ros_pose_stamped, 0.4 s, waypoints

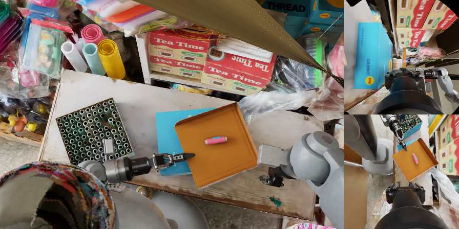R 235 -328 197, -1 16 -99, 100 -2 -2, 34. L 253 -140 131, 38 -93 -1, 0 -1 100, 2. Camera 80 -115 1334, 23 4 -97, 18 -98 0
right_pose: {position: {x: 0.2350, y: -0.3283, z: 0.1969}, orientation: {x: -0.713, y: -0.696, z: -0.051, w: 0.062}}
right_gripper: {position: 0.0345}
left_pose: {position: {x: 0.2530, y: -0.1401, z: 0.1313}, orientation: {x: 0.697, y: 0.136, z: 0.136, w: 0.691}}
left_gripper: {position: 0.0024}

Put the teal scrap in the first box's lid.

right_pose: {position: {x: 0.1929, y: -0.3900, z: 0.1579}, orientation: {x: -0.779, y: -0.626, z: -0.025, w: 0.038}}
right_gripper: {position: 0.0351}
left_pose: {position: {x: 0.2530, y: -0.1399, z: 0.1311}, orientation: {x: 0.697, y: 0.136, z: 0.136, w: 0.691}}
left_gripper: {position: 0.0000}
